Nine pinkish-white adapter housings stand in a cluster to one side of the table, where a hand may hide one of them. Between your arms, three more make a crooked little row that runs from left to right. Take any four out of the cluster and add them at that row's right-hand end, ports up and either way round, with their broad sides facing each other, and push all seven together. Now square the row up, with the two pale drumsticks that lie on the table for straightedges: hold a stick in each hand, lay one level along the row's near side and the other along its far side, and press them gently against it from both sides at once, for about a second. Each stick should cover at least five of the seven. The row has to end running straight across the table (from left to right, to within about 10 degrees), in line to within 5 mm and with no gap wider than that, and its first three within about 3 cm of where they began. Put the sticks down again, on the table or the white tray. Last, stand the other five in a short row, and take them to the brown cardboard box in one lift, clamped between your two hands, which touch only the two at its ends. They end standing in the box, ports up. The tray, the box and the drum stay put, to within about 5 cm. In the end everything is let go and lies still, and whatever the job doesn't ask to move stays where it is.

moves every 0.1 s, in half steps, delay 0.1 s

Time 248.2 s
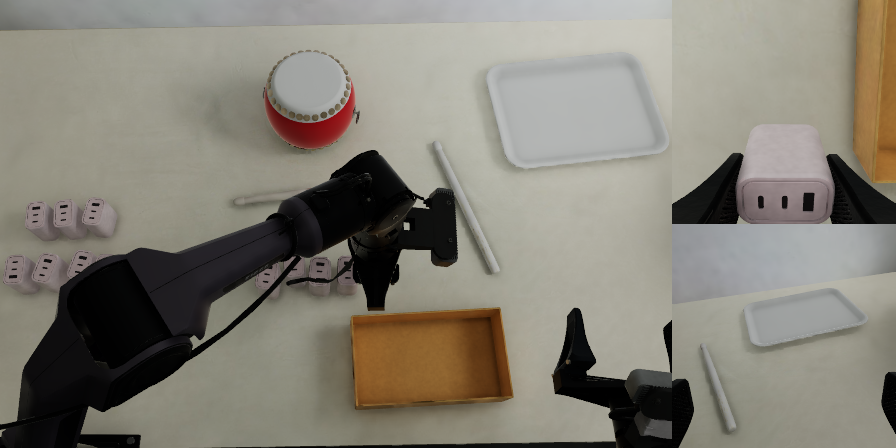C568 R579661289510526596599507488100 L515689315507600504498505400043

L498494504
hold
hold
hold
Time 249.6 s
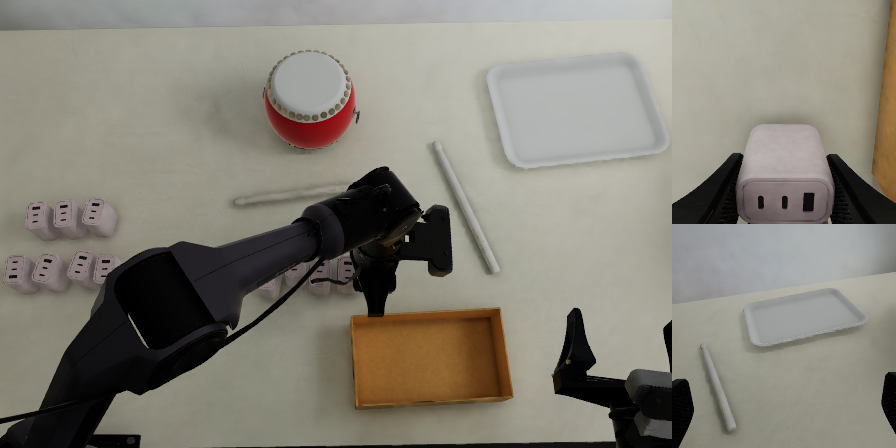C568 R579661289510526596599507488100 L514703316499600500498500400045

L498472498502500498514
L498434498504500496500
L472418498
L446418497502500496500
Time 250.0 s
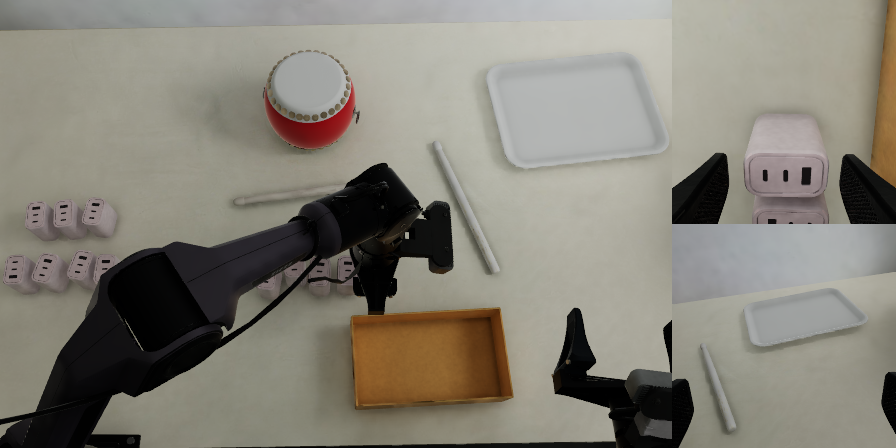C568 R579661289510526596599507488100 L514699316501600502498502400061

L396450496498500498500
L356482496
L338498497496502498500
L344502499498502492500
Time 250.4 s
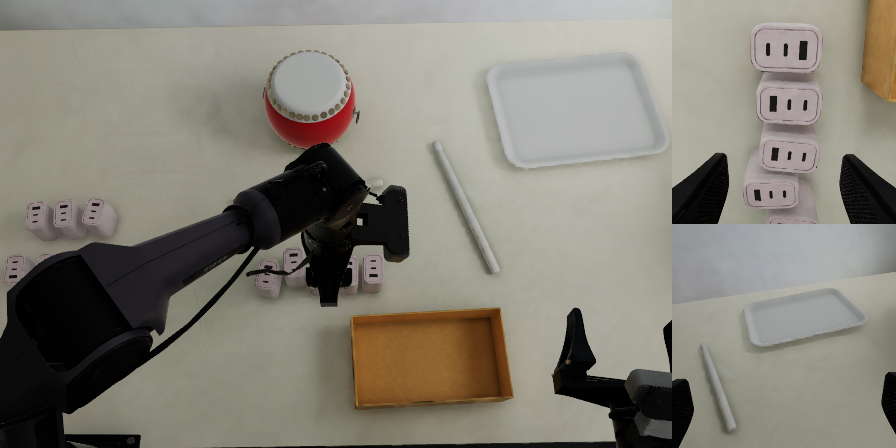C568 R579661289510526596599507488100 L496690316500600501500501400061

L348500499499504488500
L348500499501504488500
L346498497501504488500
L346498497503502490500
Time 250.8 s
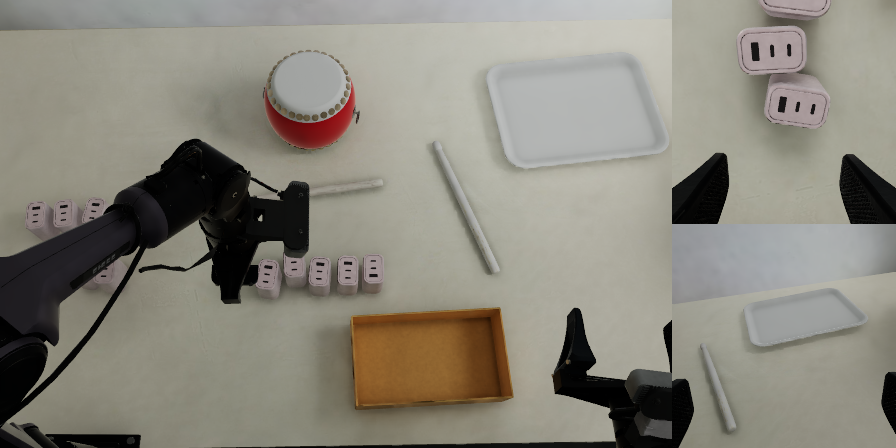C568 R579661289510526596599507488100 L469689316503600499500499400061

L346498497501502490500
L346500497501504490500
L356510496501504490500
L365520494502506492500
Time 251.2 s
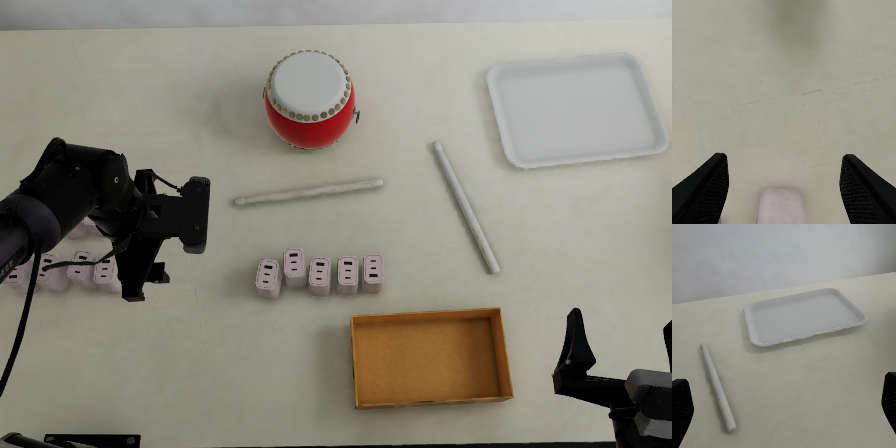C568 R579661289510526596599507488100 L442688317508600499501499400061

L383538495502504494500
L394550496502504494500
L436542498
L474528496
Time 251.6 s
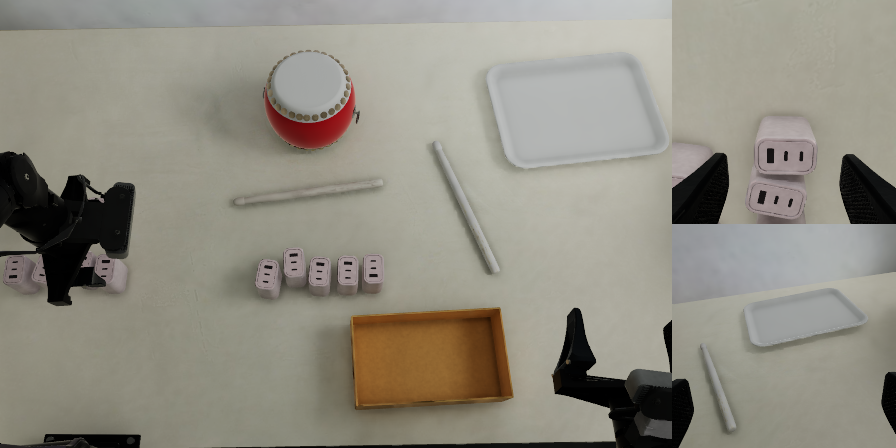C568 R579661289510526596599507488100 L421692317511599500501500400061

L500516496
L508512494
L508512494
L508512494
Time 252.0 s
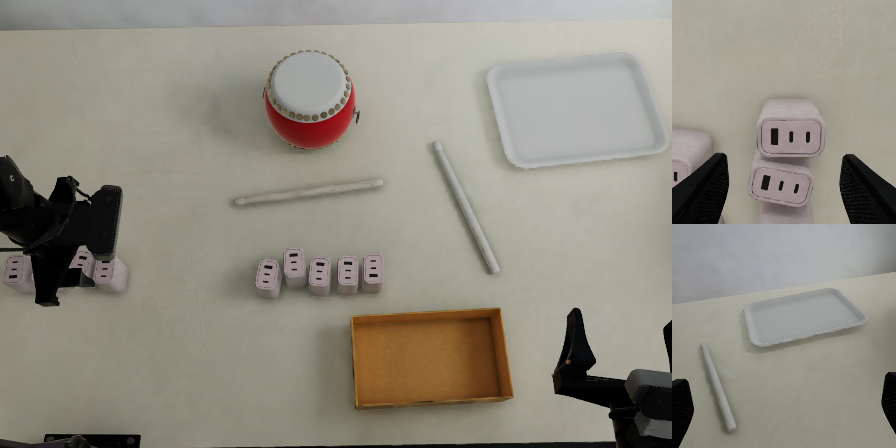C568 R579661289510526596599507488100 L419693317511599501500501400061

L506510494
L504506498
hold
hold
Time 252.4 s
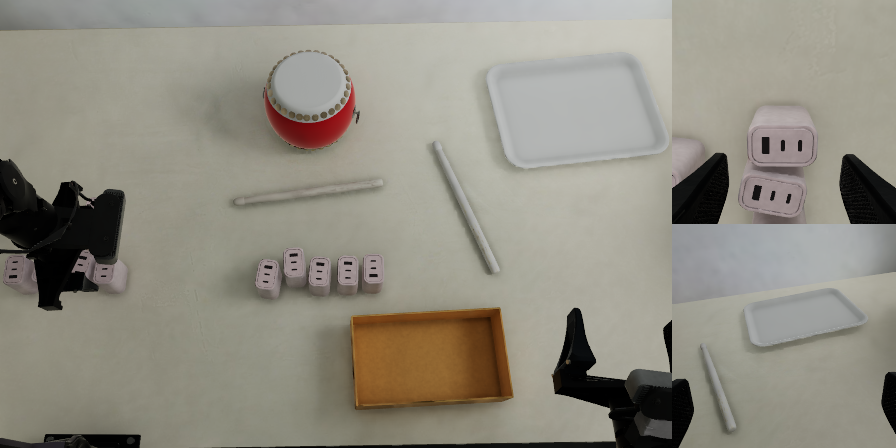C568 R579661289510526596599507488100 L419694316513599500500500400061

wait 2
L504526500
L508550502
L510558501
L510552503
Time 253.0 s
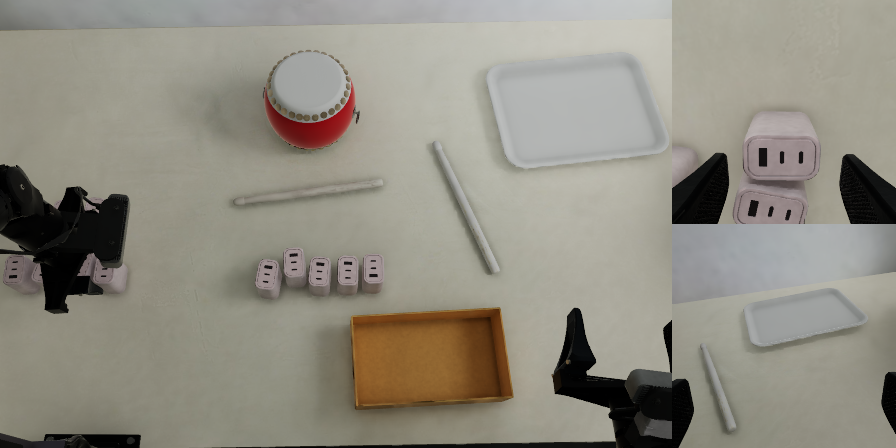C568 R579661289510526596599507488100 L420699316513599499500499400061

L506534504
L504520504
L504508502502500500471
L504500500502500500471
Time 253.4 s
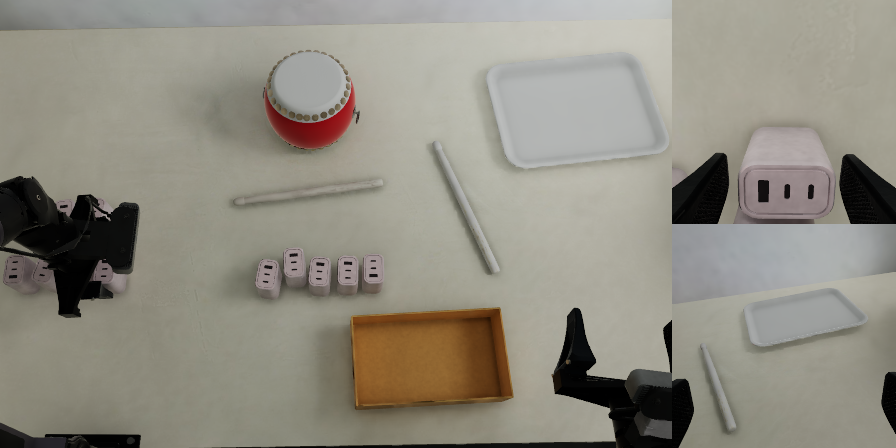C568 R579661289510526596599507488100 L421705317513599500500500400055

L504498500500500500483
L502496500500502500490
L502454500500502500490
L502412502500502500490
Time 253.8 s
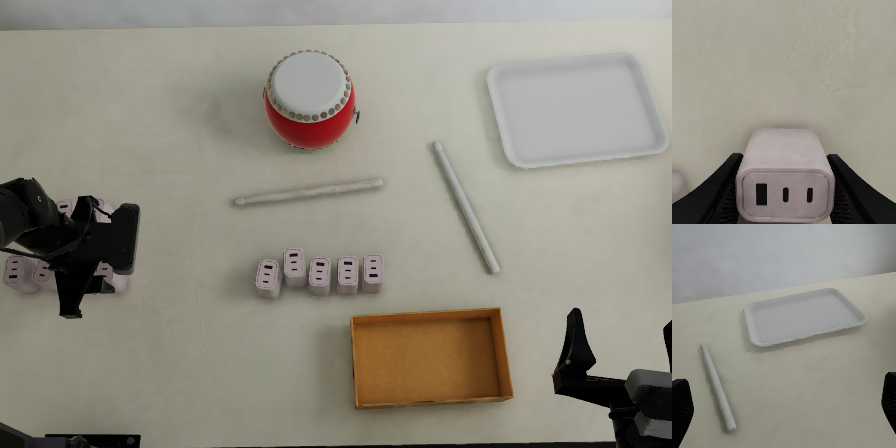C568 R579661289510526596599507488100 L421705316513599500501500400043

L510382501
L514374499
L558408495
L600440494
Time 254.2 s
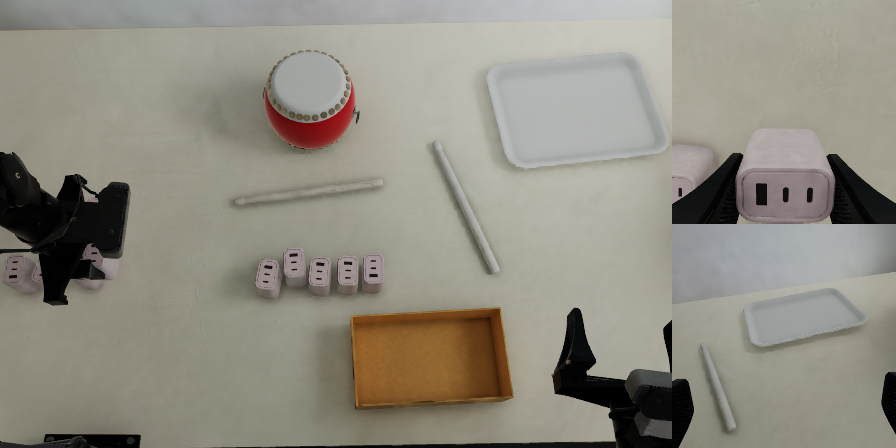C568 R579661289510526596599507488100 L423690317514599501500501400043

L636470494
L650480497
L656484501502498500490
L659488505
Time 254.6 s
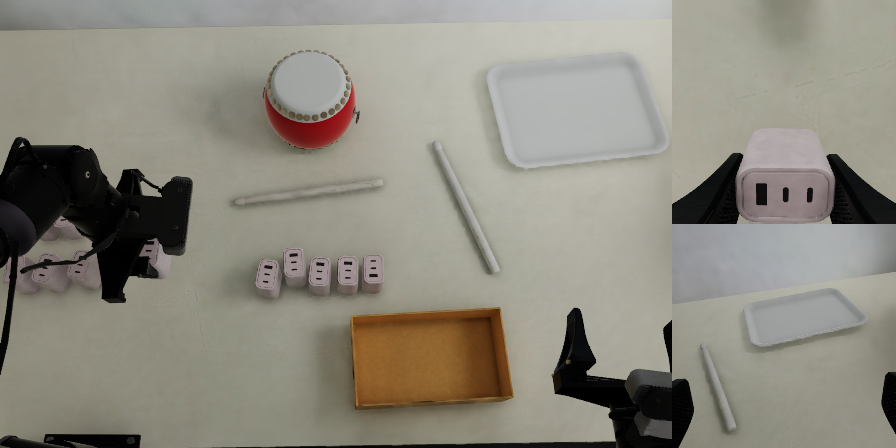C568 R579661289510526596599507488100 L445685315513599499498499400043

L659492507
L661492509
L663492508506496500490
L663490508506496500490
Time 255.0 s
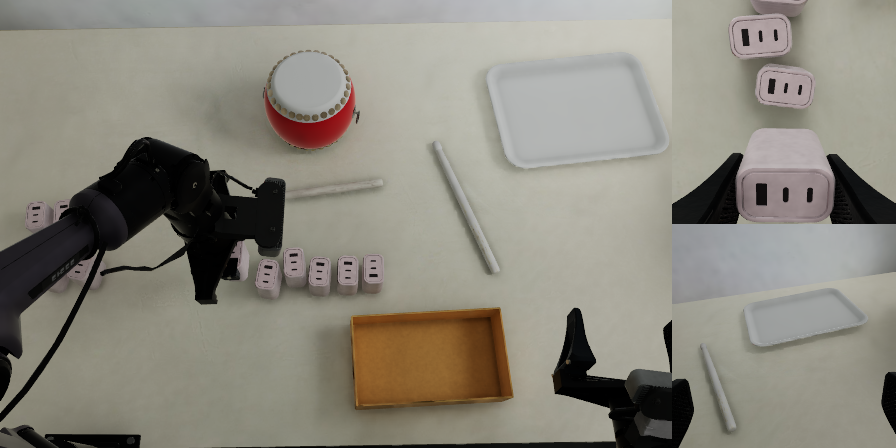C568 R579661289510526596599507488100 L472685315513599498497498400043

L661490507
L661490505
L650492501502498500490
L644496500
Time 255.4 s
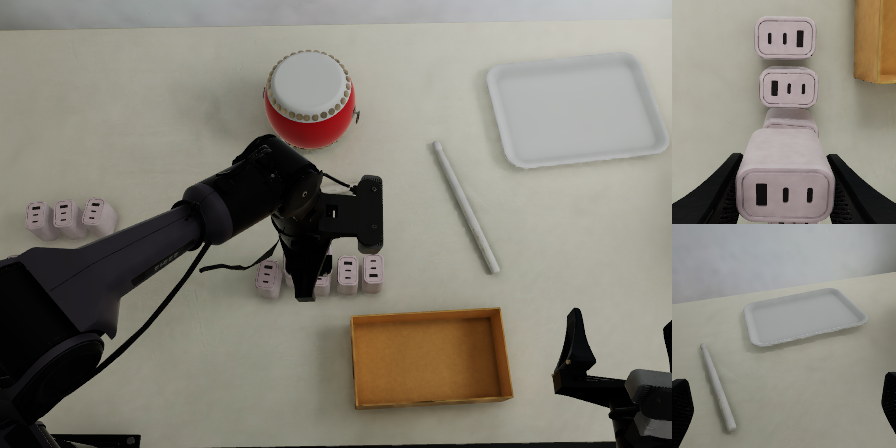C568 R579661289510526596599507488100 L500686316514599500498501400043

L628502500502500498490
L618508501504498498490
L574504500
L534496502
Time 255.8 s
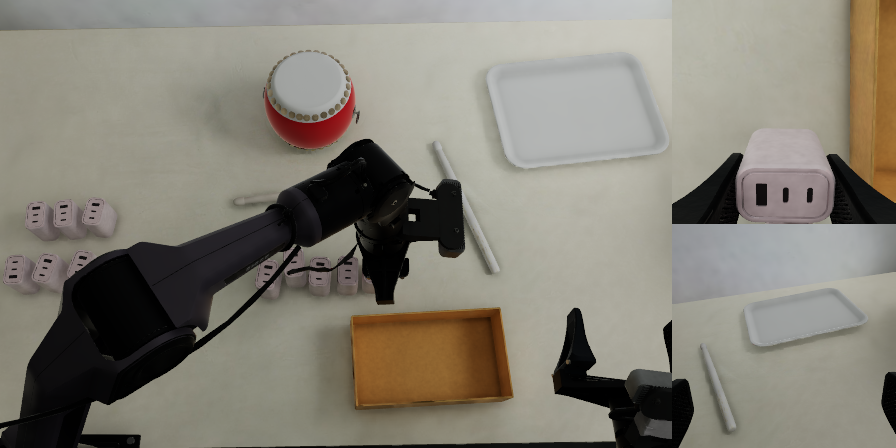C568 R579661289510526596599507488100 L521689316516599500498501400043

L506488504
L500484506
L500486506
L500486506
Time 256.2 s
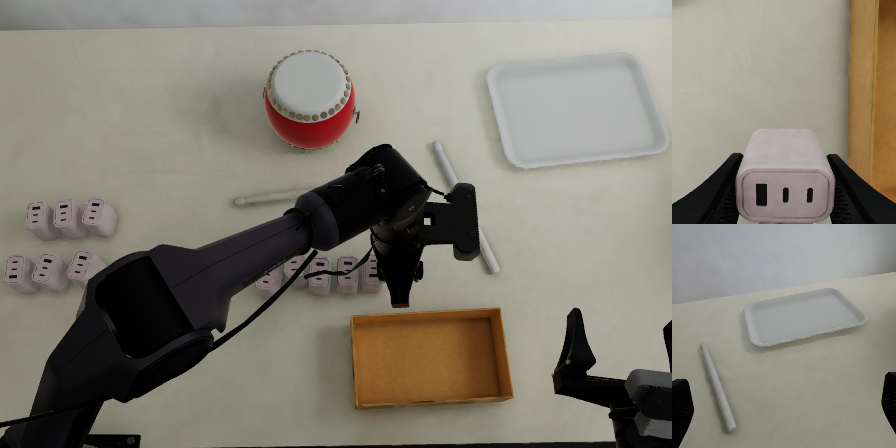C568 R579661289510526596599507488100 L524689316515599501498501400043

L500488504
L500492502
L500494500
L500496500
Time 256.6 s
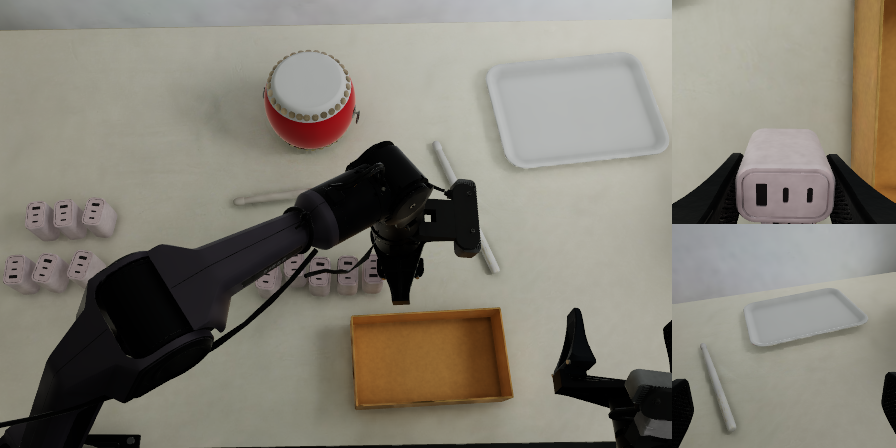C568 R579661289510526596599507488100 L524688316515599502499502400043

L502496500
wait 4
L500526500
L500554500
L494578500498500502490
L494592502498502504490
L494582502
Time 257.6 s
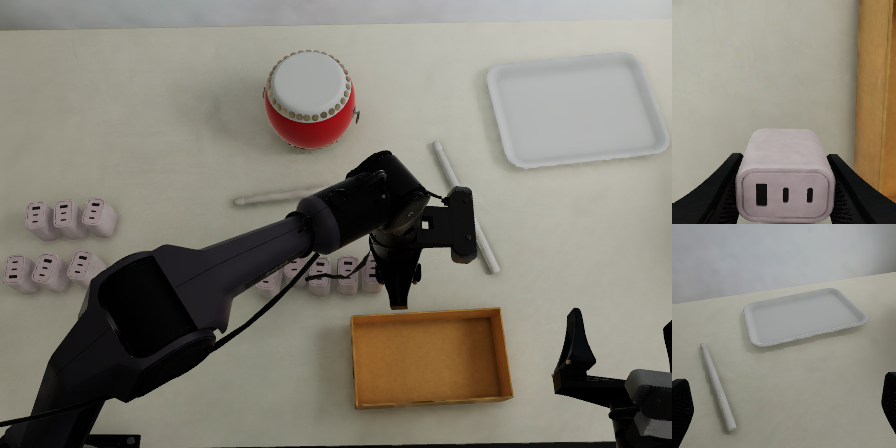C568 R579661289510526596599507488100 L523694316514599502499502400043

L496568502
L498548504
L498536504
L496526504498500500519
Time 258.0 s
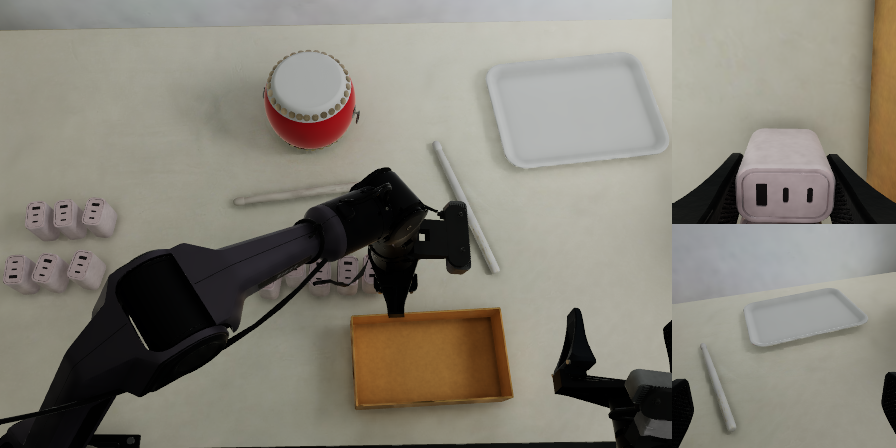C568 R579661289510526596599507488100 L523702316513599501499501400043

L496520502498500500519
L494478502498500500513
L494438500
L474422506498482498500
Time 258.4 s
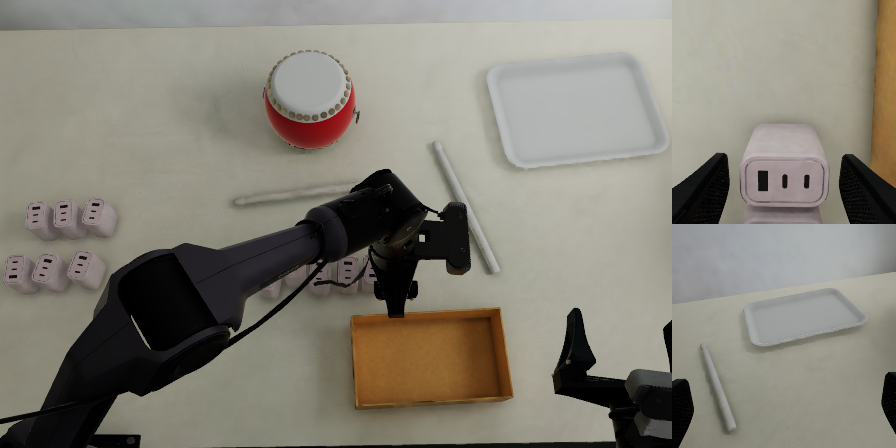C568 R579661289510526596599507488100 L523702316513599501498501400060

L457420511498466498500
L425454518498438496500
L397486522496418498500
L383506527498406498500
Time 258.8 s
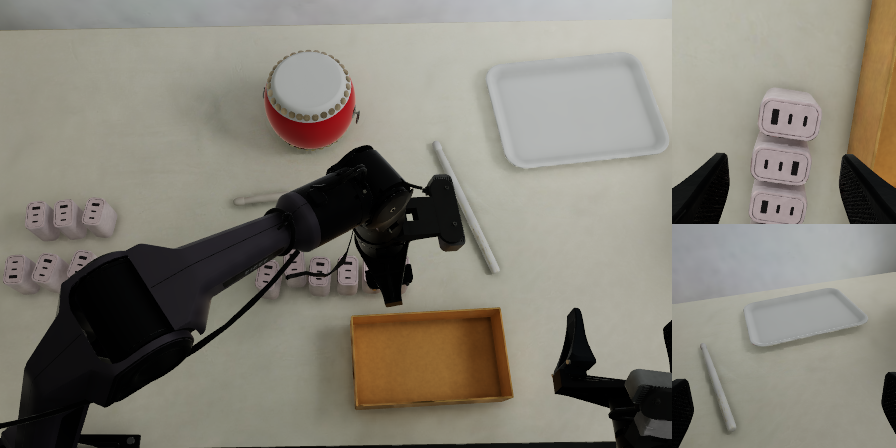C568 R579661289510526596599507488100 L517689316514599503518500402060

L386508533502402494500
L388506535504400494500
L388504533504400494500
L388502533506400494500
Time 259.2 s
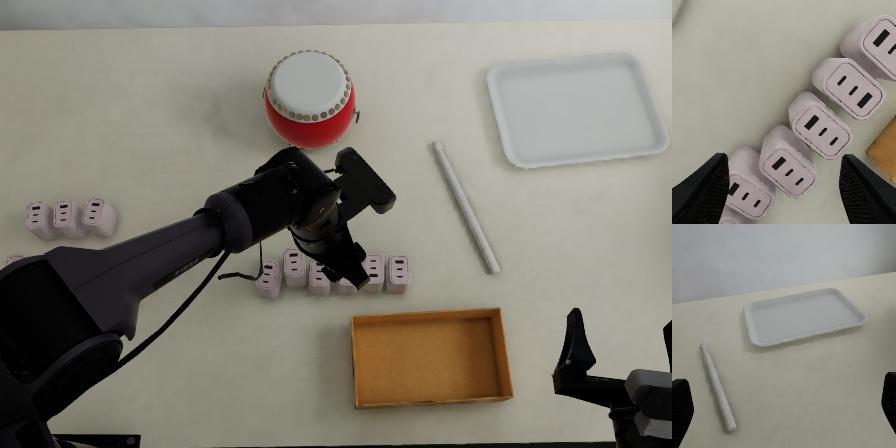C568 R579661289510526596599507488100 L498689320511599510567500425060

L386504531506400494500
L386504531506400496500
L384504531506402496500
L383504529506402498500
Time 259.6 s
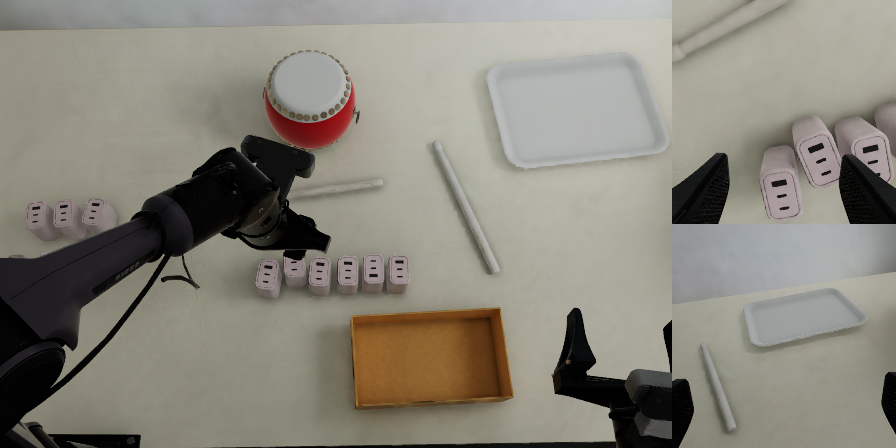C568 R579661289510526596599507488100 L479688325504598518596501472060

L383502527506402498500
L383502527506402498500
L381504525504402500500
L379504521502402500500
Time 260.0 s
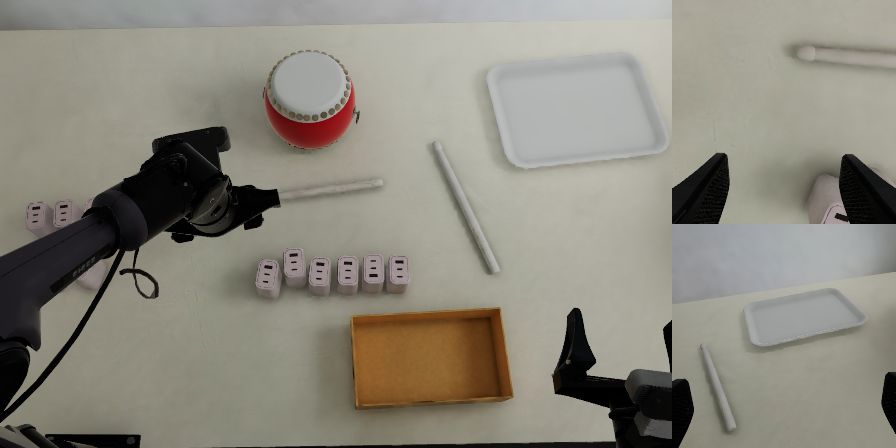C568 R579661289510526596599507488100 L461688330495598521596499527060

L377504517500402502500
L377506513500402504500
L377506513500402504500
L381512517500408504500
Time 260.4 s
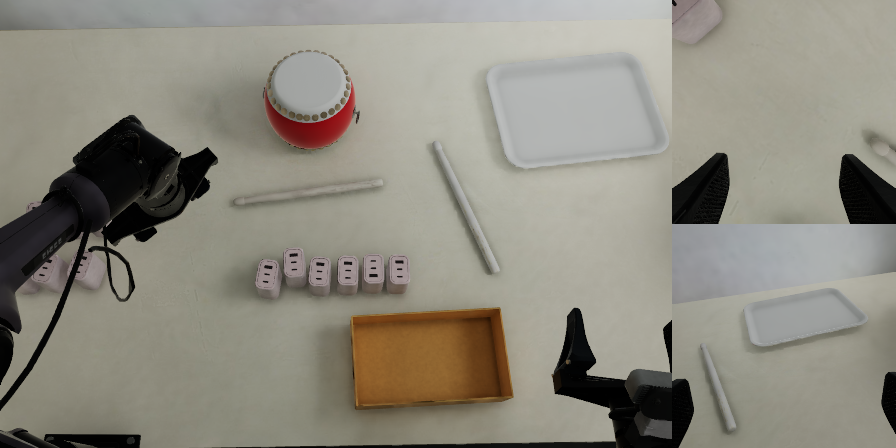C568 R579661289510526596599507488100 L442687334484597518568498573060

L383524519498412504500
L385542517496424504500
L387554517496430504500
L422544509496456502500
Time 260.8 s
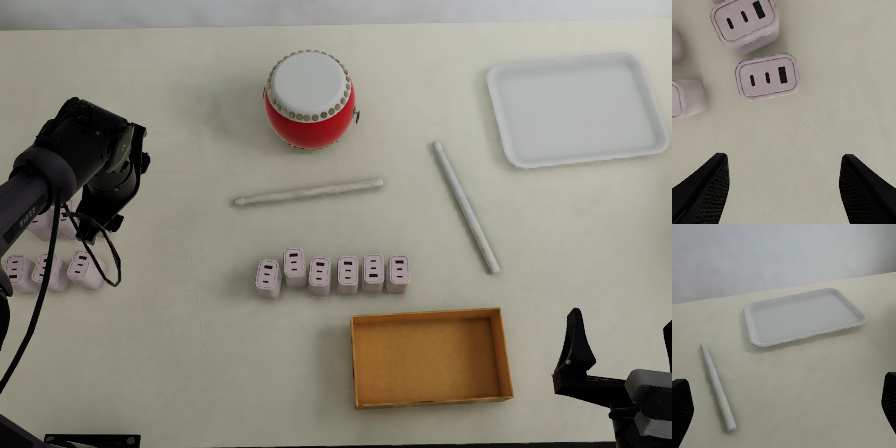C568 R579661289510526596599507488100 L424690337476597508526498596060

L460528504498478502500
L486514505
L496510504
L496510504
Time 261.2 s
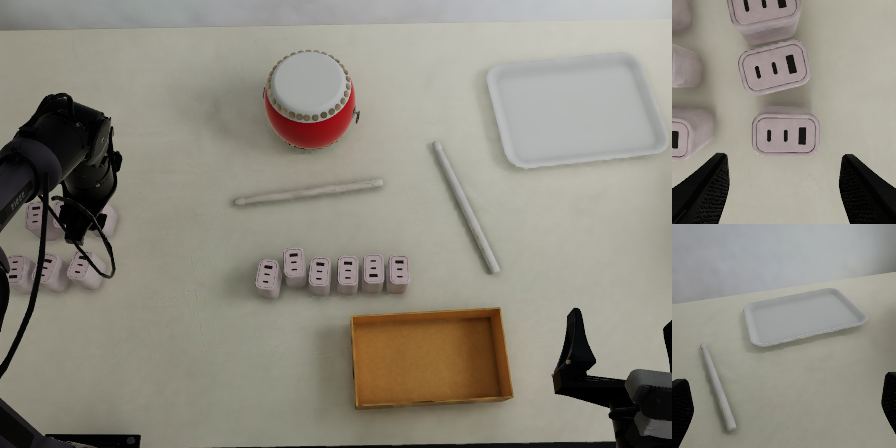C568 R579661289510526596599507488100 L417693338474596504512500599060

L496510502
L496508502
L498506502
L500504500
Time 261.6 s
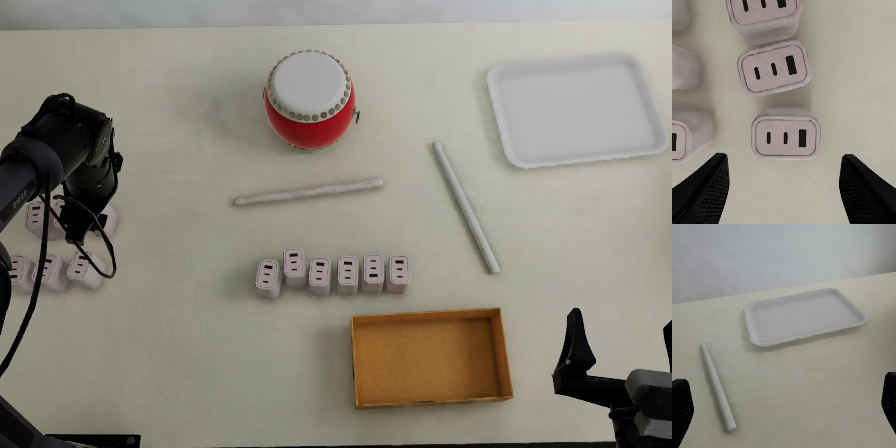C568 R579661289510526596599507488100 L416694338473596503512500599060

hold
hold
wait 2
L490526501
L480552503
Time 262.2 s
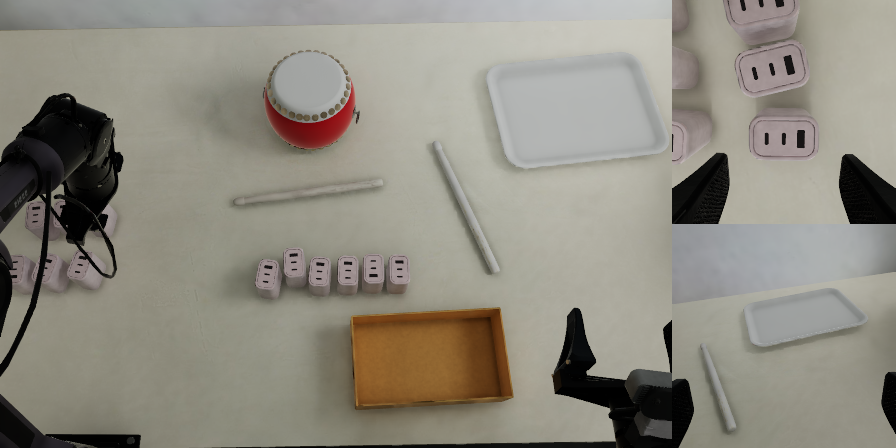C568 R579661289510526596599507488100 L416694338473596503512500599060

L478560501
L482558497
L490538497
L494526496
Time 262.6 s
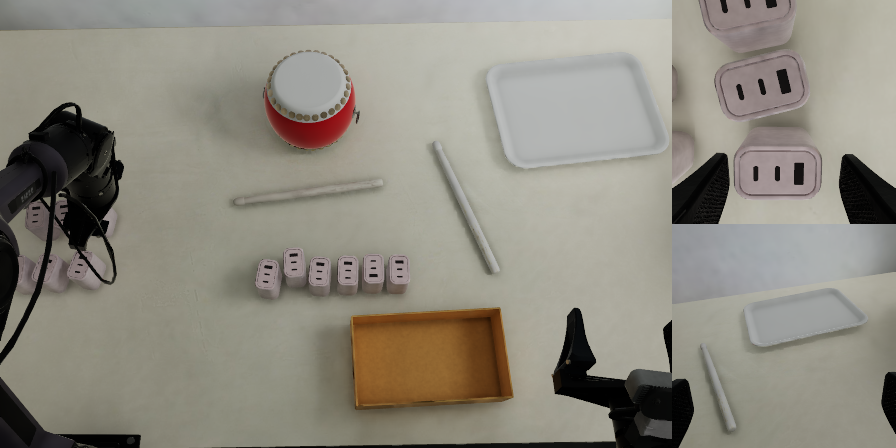C568 R579661289510526596599507488100 L414703339474596504512499599060

L496512494498500500472
L498506494498500500472
L498502492498500500483
L498502492498500500490
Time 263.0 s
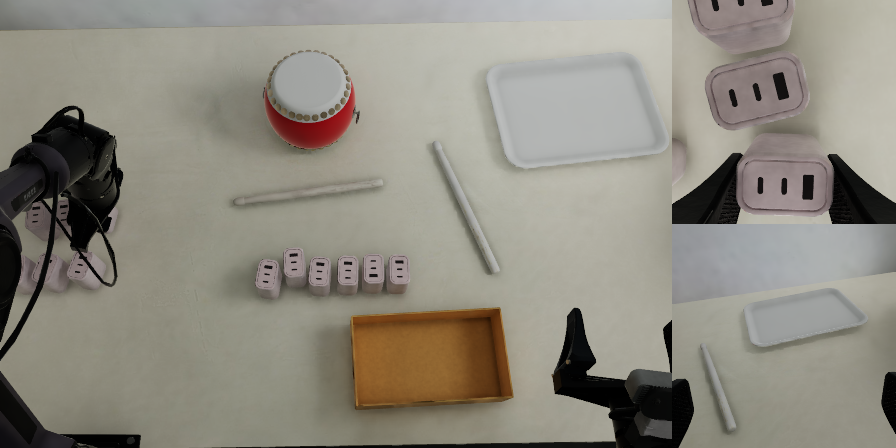C568 R579661289510526596599507488100 L413704340474596504512499599043

L498460492498500500490
L498418492498500500490
L505390490498504500490
L513380489498508498490
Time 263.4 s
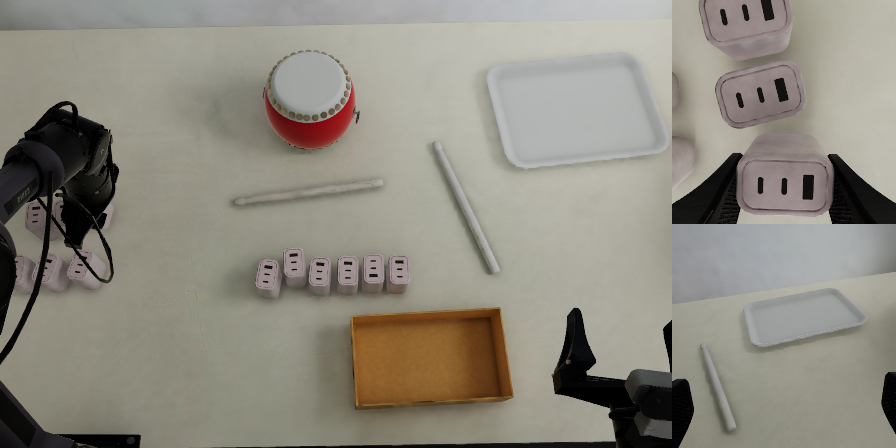C568 R579661289510526596599507488100 L413698340473596505513499599043

R500490504485496489460 L545410483498530498490
R498480508473490476460 L577440477496552498490
R499474514462486466460 L609470476496574500490
R501476516458482462460 L620490469496586500490
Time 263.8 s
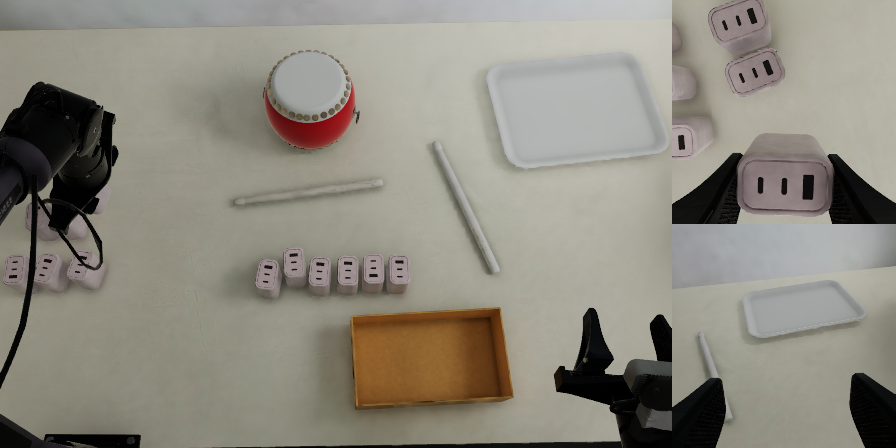C568 R579659290509534594600500491059 L420684339474596510530498595043

R501486522456480465460 L626498467496592500490
R504490528454478465475 L629498472500594498490
R504496532454476467491 L629496474500594498490
R502496534456474469500 L629496474500594498490
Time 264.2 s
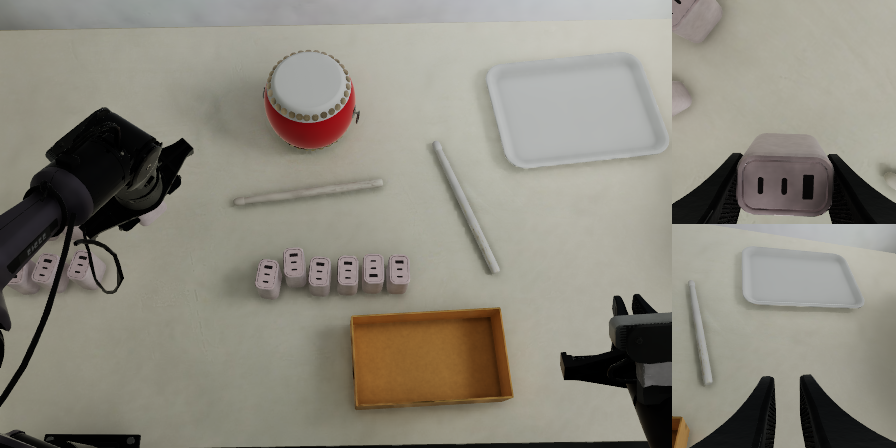C568 R579656294509554584598478504012 L439684334480596519572501569043

R498500536456470475500 L629498472500594498490
R498504538457470477500 L629496472502594498490
R500510542457468478500 L630496470502594498490
R501514544457468480500 L630496470500594498490
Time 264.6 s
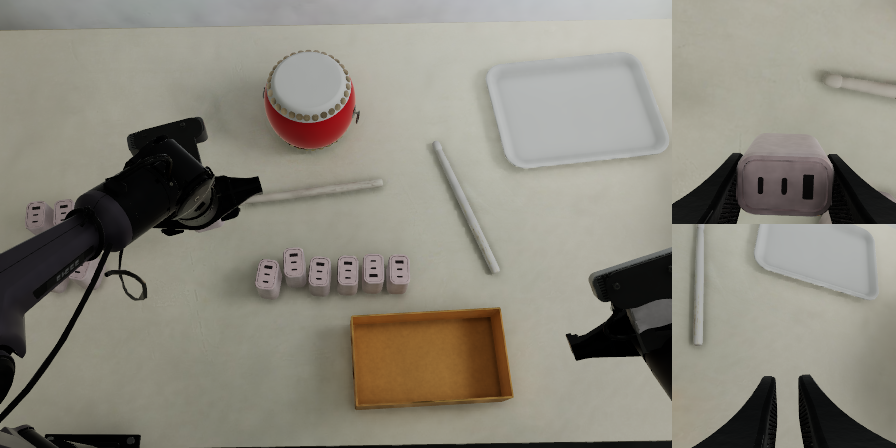C568 R580656300506572570591467526011 L460684331492596526597502523043

R501520546457466482500 L631496472500596498490
R501524546457464484500 L633496476500596498490
R503530546457462486500 L635496476502596498490
R503534546457462490500 L635496474502594498490
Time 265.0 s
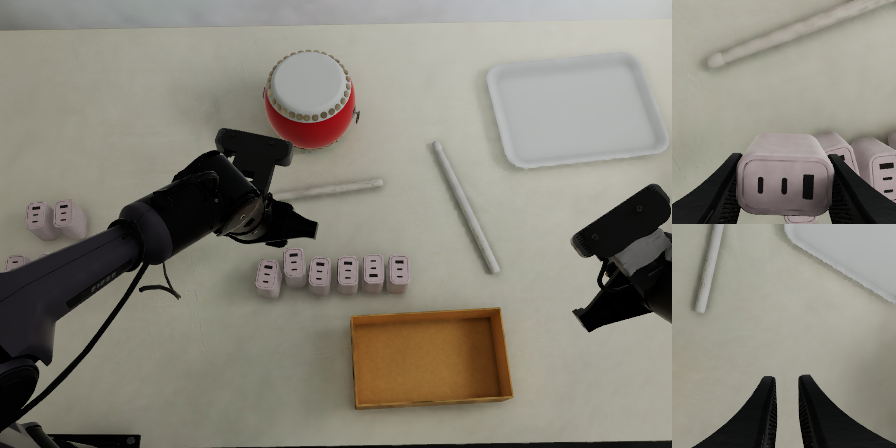C568 R580659307503586551579467551011 L480685326506597525596502471043

R503540546457462492500 L635494474502594498490
R503544546458460494500 L633494472502594498490
R503552544458460498500 L630494470500596498490
R502556540458458500500 L626496465498596500490
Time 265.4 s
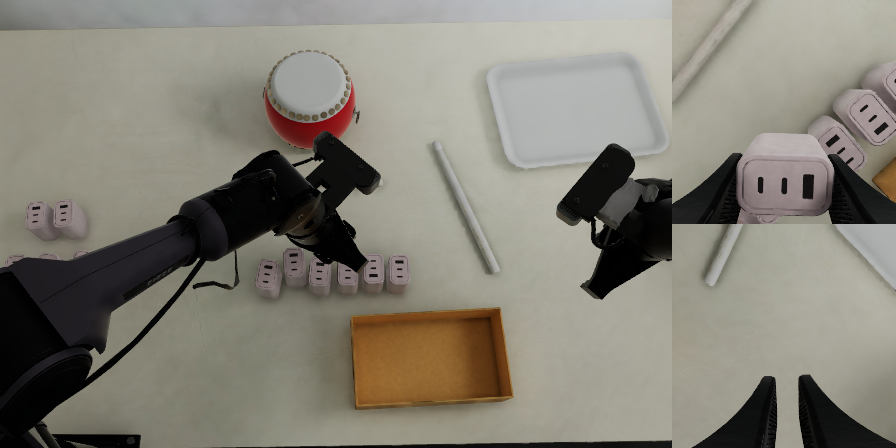C568 R581666316499595530564478574011 L501685324519596520568502427043

R502560534462460502500 L624498463498592500490
R502562528466464504500 L622502463498588500490
R499562518476476505500 L618508463498578500490
R498558508484486505500 L614514463498572500490
